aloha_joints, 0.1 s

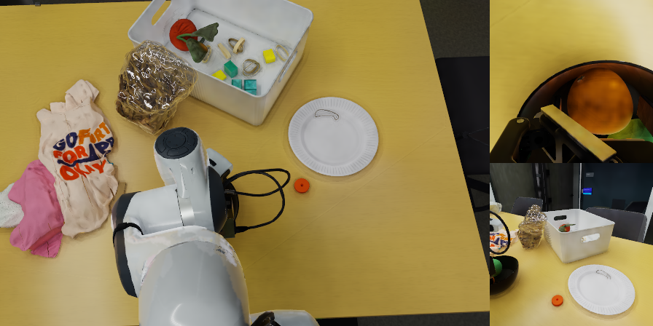R joints 2 -28 11 -170 8 137 9, 279 54 49, -11 -3 -99, 7 100 -3, 78. Camera -2 -5 1014, 40 -5 -92, -14 -99 0
[0.032, -0.481, 0.192, -2.965, 0.138, 2.387, 0.157, 0.89]

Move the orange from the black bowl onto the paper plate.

[0.032, -0.481, 0.192, -2.965, 0.138, 2.387, 0.156, 0.85]
